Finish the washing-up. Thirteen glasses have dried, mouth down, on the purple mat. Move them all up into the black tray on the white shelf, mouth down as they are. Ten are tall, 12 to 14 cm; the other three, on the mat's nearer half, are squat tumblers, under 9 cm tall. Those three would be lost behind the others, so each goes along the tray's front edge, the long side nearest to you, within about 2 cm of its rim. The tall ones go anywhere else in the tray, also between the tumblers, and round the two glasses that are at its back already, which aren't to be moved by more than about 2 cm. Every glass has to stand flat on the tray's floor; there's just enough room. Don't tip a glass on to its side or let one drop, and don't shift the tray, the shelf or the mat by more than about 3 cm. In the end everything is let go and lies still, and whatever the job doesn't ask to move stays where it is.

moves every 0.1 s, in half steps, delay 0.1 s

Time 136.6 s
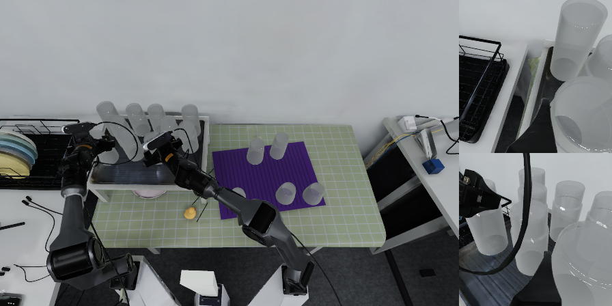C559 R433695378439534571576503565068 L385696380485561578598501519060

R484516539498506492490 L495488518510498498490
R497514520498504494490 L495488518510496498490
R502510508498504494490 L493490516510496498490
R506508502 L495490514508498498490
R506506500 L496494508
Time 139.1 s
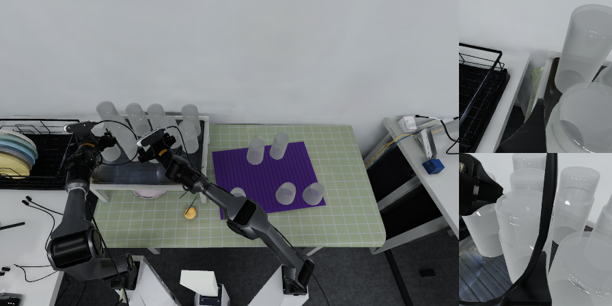C559 R427704386440536571577501564076 L382700388482555581598500521069

R504532502496502494500 L506518494492502498500
R508522494496502494500 L506518492494500498500
R509508486496500496500 L506516494494500498500
R521484473 L504514494494502498500
R528458463498498500500 L504514494
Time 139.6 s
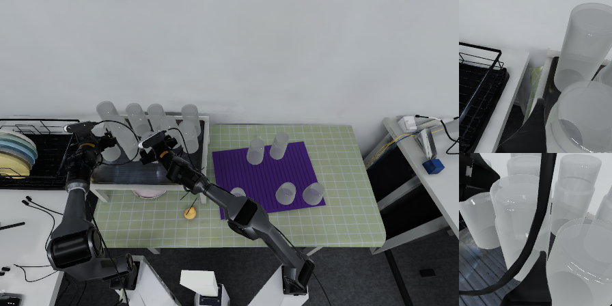C559 R429707385442540571577500563076 L383701387482556581598500521069

R560440451500496500500 L503504488
R585432440500494500500 L501496482498498498500
R612448447500488498500 L504474466
R626466458500482498500 L508456452
R637494484500488498508 L531448425498504500500
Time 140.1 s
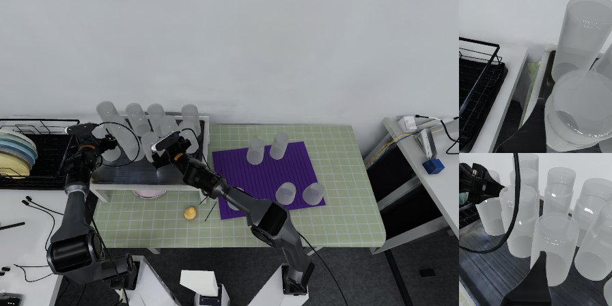C559 R445695375439541568574500567076 L385699384484558580598499520069

R638512498498494496508 L552446406498508500500
R641528509496504496505 L581468394496516498511
R643534517496512496500 L603490391496522498511
R645542525496520496500 L619514398494532498522
R644544531496526496500 L624526404494538500517
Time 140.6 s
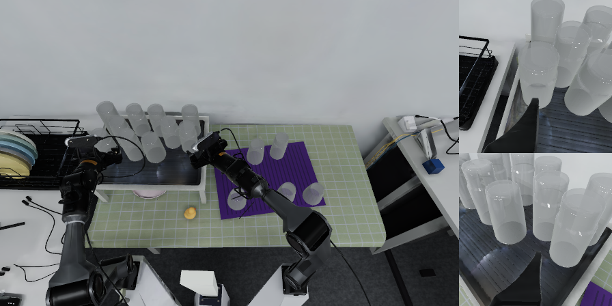C559 R477698376441545567575500566084 L399691364493559581600499510083

R642548537496530496500 L628536414494544500509
R642550541496532498500 L630542418494548500500
R642552543494534498500 L631548426494552500500
R642554545494536498500 L629552430494556502500
R640554546494536498500 L615550441496548502500
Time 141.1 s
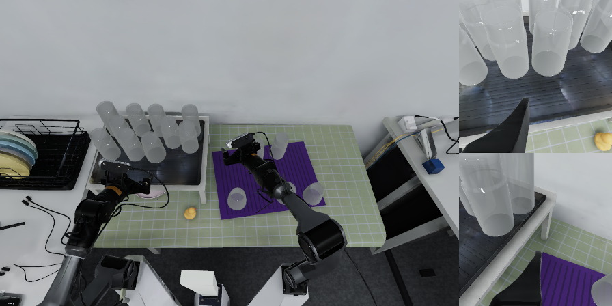C559 R508708384459549577588500547084 L428699346521562576597499474096

R640556548496536500500 L604544451498540500500
R638560550496536500500 L583532468500526498500
R639568552494536500500 L571524477502518498500
R634568550494534500500 L563522483502510498500
R632566548494532500500 L559524485502506498500
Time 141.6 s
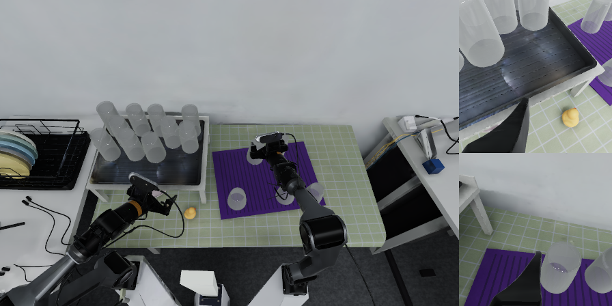C559 R539719394481551584598500522084 L447707335538564567587499451096

R614558543496528500500 L559528487
R596548538498524500500 L559532487498500500500
R566528531502516500500 L561536487498496502500
R543516524502510500500 L561538487498494504500
R521508517 L568544489498488502500
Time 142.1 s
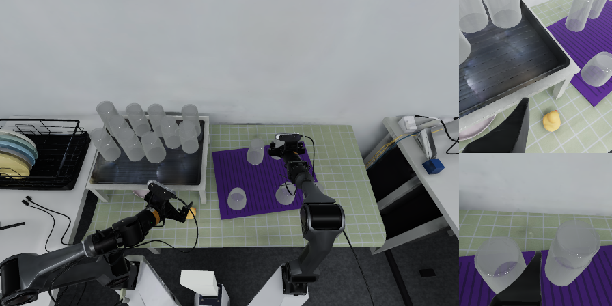C559 R561729400497554584600500503084 L462713331540564565586498449096

R509504512 L574546491498486502500
R502502508 L590552494498478500500
R500502508 L606554497498474500500
R500502508 L619558509500468498500
R500502508 L623564518500464498500
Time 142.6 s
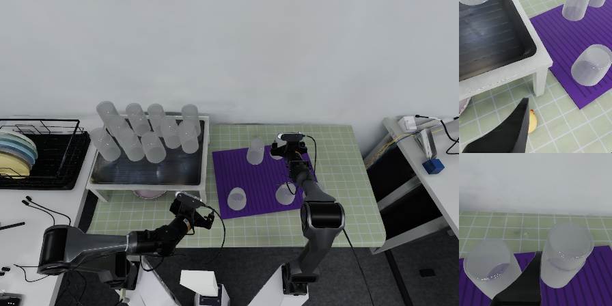C559 R562730401498553584600500503084 L479725329530567567591500459096

R500502506 L620568536502466498500
L614570549502470500500
L597560554502480500500
L577550555502486500500
L550532546504492500500
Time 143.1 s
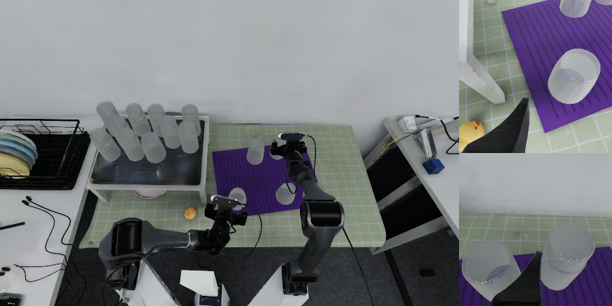C559 R562730402498553585600500503084 L503740335518568571597499476096

L534520534504496500500
L519508521
L511502514
L506500508
L504500508
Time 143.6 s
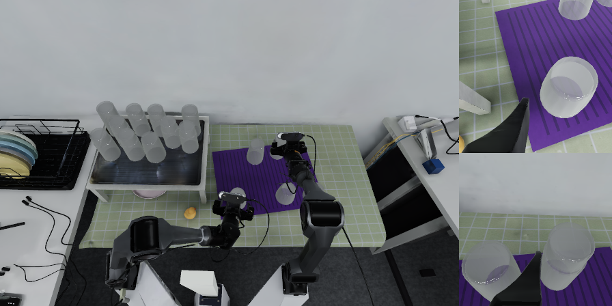C559 R562730402498553585600500503084 L508744339515568572598500479096

L502498508
L502498506
L502500504
hold
hold
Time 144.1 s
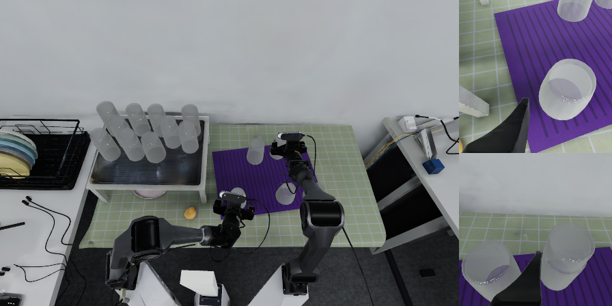C559 R562730402498553585600500503084 L509744340516567572598500479096

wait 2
R500508508 L502508508
R499516516 L503516516500498498500
R496532534 L507532532
R496544546 L512544545500500500500
R494544546 L512544545
